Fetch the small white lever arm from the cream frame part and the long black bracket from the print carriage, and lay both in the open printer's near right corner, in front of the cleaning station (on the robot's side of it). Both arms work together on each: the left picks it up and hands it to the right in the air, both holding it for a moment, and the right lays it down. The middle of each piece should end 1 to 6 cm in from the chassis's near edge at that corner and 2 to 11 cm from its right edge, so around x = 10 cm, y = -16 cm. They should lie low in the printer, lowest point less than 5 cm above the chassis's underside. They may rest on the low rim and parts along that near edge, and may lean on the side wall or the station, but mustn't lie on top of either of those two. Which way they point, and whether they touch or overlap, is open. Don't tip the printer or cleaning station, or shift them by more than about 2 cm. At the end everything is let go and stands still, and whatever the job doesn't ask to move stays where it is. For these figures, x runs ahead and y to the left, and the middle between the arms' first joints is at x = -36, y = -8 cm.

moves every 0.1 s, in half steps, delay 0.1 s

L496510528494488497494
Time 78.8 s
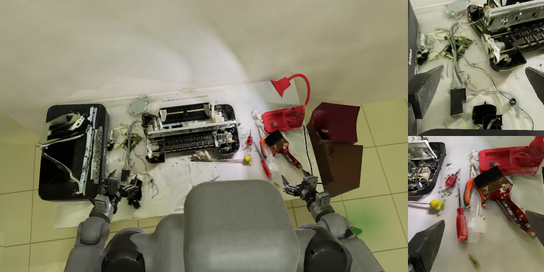C570 R597818327477560577596500528089e629721195 L428815327517556581598500480088e415732187

L491520555490478495494
L498514574495480494490
L498516574495482494493
L494520572492484495500
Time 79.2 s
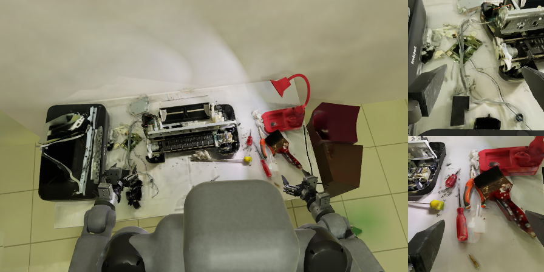C570 R597818327477560577596500528089e629721195 L425819339507561579600496495079e417742194

L498512546496490498500
L496512546498490498494
L493526556492484495495
L494522566493482493500
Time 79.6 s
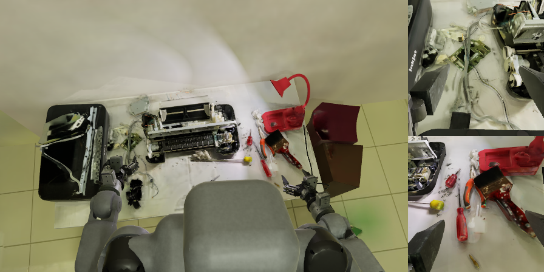C570 R597818327477560577596500528089e629721195 L424823349500565576600494505074e420752204

L496520568493482493493e508548573
L494526568492480495494e507544579
L496518552494486497500
L498522548492484495493
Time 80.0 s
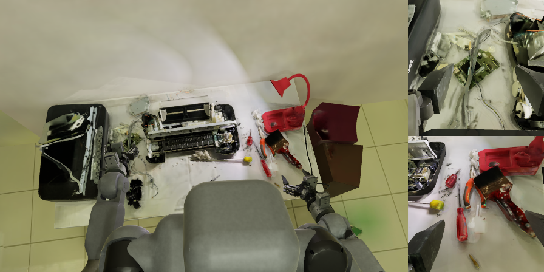C570 R597818327477560577596500528089e629721195 L422827362493568573598491518068e423762219

L493528556489476493494e521536578
L499526562489474491491e519532588
L495524556490476495493
L498526548489476493491
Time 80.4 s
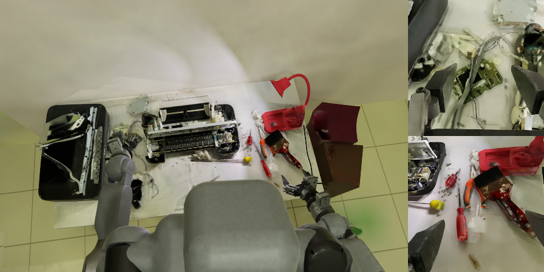C570 R597818327477560577596500528089e629721195 L420832372483574565592490537058e429769233

L498526542489474493493e527518579
L495520540491472493491e516510576
L497522536488476495493
L501520532489476493490
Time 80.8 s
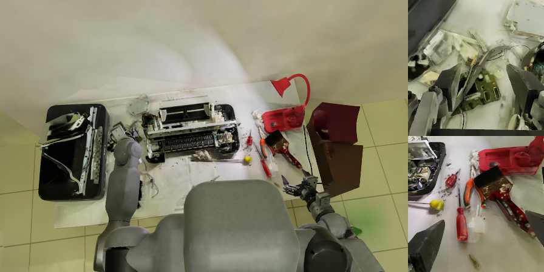C570 R597818327477560577596500528089e629721195 L419837380475580554583489555048e435773249

L500518528489474493493
L496516526489474493491e506494571
L498516524489474491494e492488572
L492512521486476497491
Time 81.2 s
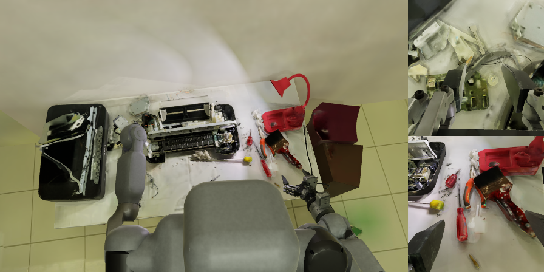C570 R597818327477560577596500528089e629721195 L418840385470586541570490571038e442773263

L500514520486476495493
L502512518489474491490e506484567
L497510514491474493493e491478559
L493504509492486499500
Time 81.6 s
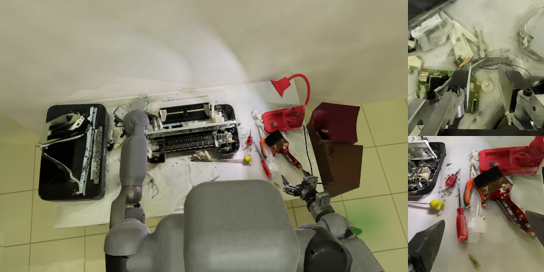C570 R597818327477560577596500528089e629721195 L418843388468590528555494583028e444770276

L501508508492486497493
L501510508491478493494e499476554
L503508510489474493491e497468564
L493504511486474497493
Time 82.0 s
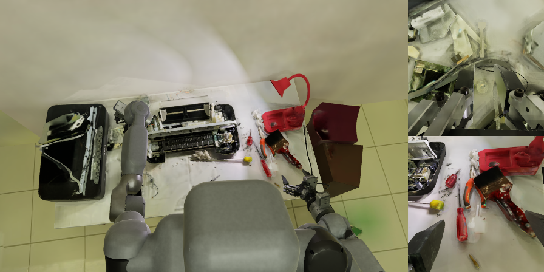C570 R597818327477560577596500528089e629721195 L418844389467593517542498591020e444767285

L499506506492486497500
L502504502
L500504496
hold
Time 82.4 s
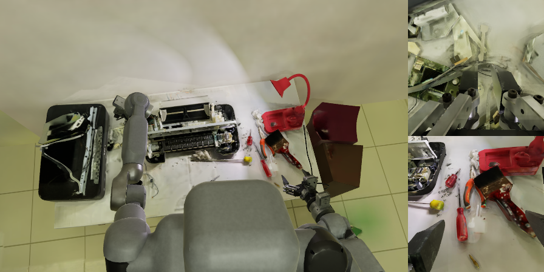C570 R597818327477560577596500528089e629721195 L418844390468594513537500593016e444762292

hold
L496518500488504497500
L494532503476510494500
L491536507472512494500
L492538503472512496500
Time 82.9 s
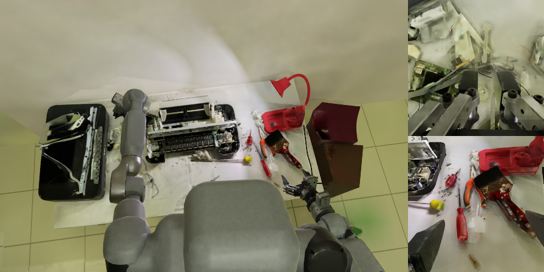C570 R597818327477560577596500528089e629721195 L417849391471596503542510590016e445757300

L490538495482506498500
L489532491492500499500
L491526491e494478520
L493518493
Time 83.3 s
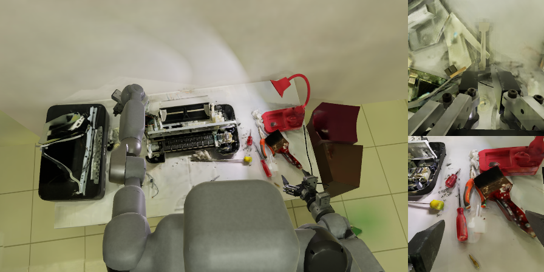C570 R597818327477560577596500528089e629721195 L416856391474596496544516588016e446747311

L490506499
L494504497
L496502498500500502484
L498502498500502502484
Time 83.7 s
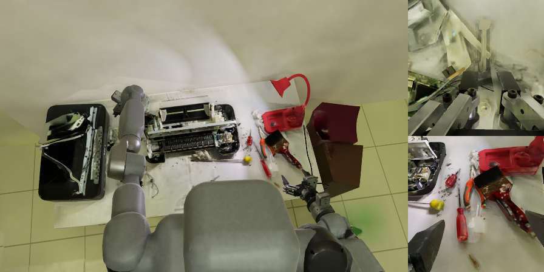C570 R597818327477560577596500528089e629721195 L415857391473596496544516588009e445745313

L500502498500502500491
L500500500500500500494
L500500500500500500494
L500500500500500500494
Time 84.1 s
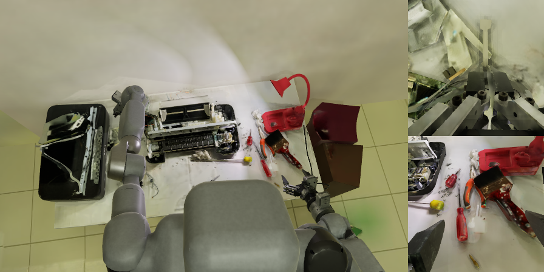C570 R597818327477560577596500528089e629721195 L415857391472596496545516588007e445746312

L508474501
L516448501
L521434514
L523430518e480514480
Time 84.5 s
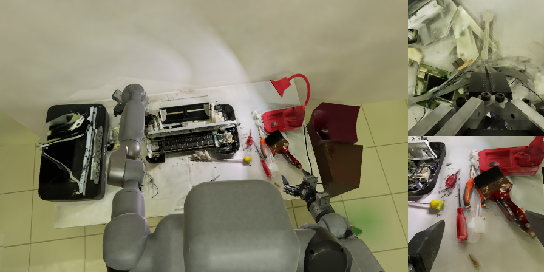C570 R597818327477560577596500528089e629721195 L417849390472596495544518588000e443750308

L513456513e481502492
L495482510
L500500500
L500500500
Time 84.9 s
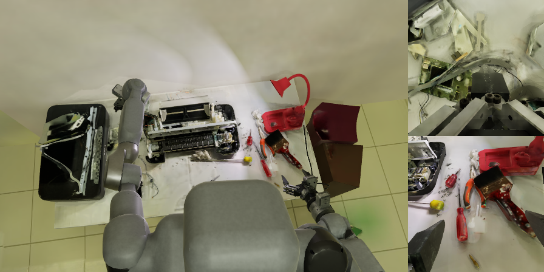C570 R597818327477560577596500528089e629721195 L419844391472596496545516588000e441751306

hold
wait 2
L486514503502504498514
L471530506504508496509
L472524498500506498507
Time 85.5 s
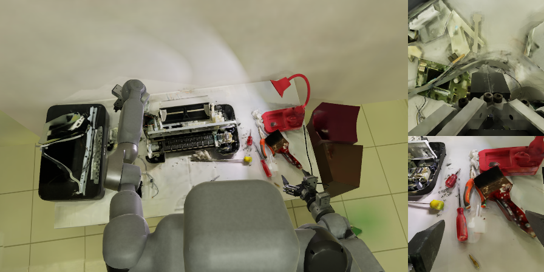C570 R597818327477560577596500528089e629721195 L417847393474597499548513587008e440751306

L478522494500504498508
L482522504502506498507
L476524500500504500505e479484508
L484516497e481486506
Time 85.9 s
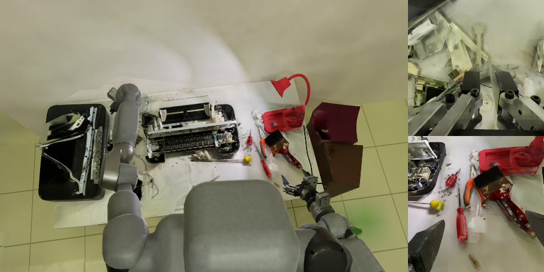C570 R597818327477560577596500528089e629721195 L414852392477597501550512586014e438750306

L482510498
L492514501
L494514499
L496512500
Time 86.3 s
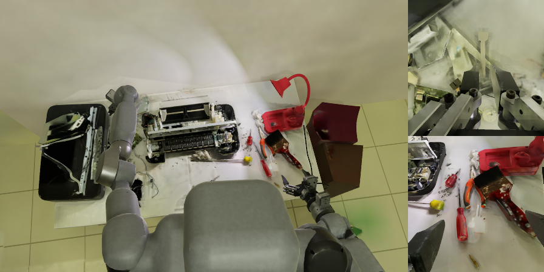C570 R597818327477560577596500528089e629721195 L411855392475597501551513585014e437747308

L496512500
L496514500e497490508
L496508500
L492504499
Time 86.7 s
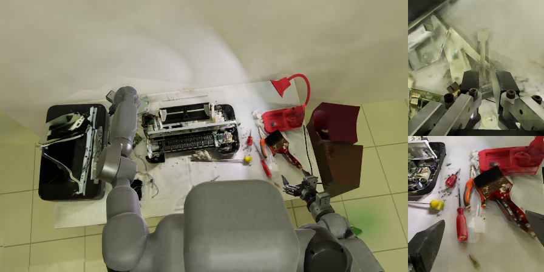C570 R597818327477560577596500528089e629721195 L411856393475597501551512585014e438745310

L498506496
L500504496
L500504496
L500504496
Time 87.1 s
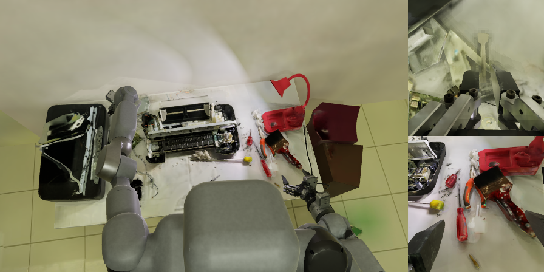C570 R597818327477560577596500528089e629721195 L410856393475597501551512585014e438744311

L500504496
L500504496
L500504496
L500502496
L500502496
L500502496
L500502498
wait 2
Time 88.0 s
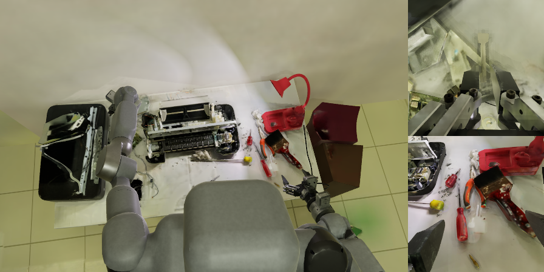C570 R597818327477560577596500528089e629721195 L410857393475597501551512585014e438745311

hold
hold
L500502498500502498485
L500502498500502498485
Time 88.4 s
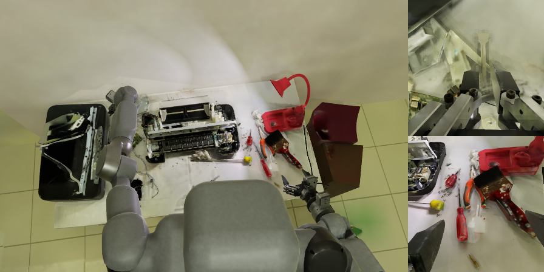C570 R597818327477560577596500528089e629721195 L411857393475597501551512585008e438745311

L498502498500500500492
L498500498500500500493
L498500498500500500493
hold
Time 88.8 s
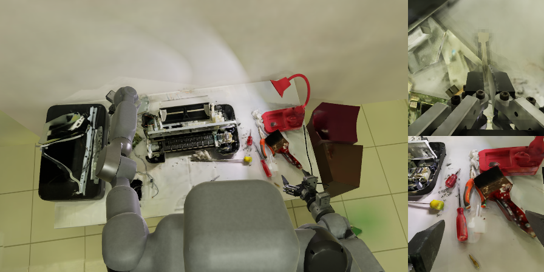C570 R597818327477560577596500528089e629721195 L411857393475597501552512585008e437745310

hold
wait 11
L506474499
L514448499
L523428516
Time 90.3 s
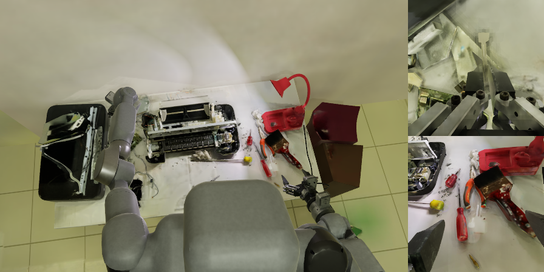C570 R597818327477560577596500528089e629721195 L410854389475597498550515585008e435747307

L530420529506502499493
L520450524506502499493
L510478519
L505492510
